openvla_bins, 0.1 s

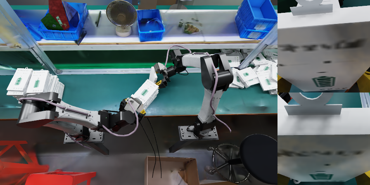R 89 -79 920, -87 38 31, -22 -86 46, 77. L -13 75 822, 52 -40 75, 78 58 -23, 79. Camera 843, 2 -47 -88

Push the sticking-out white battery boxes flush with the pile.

129 128 128 128 128 128 163 128 128 128 128 128 127 163
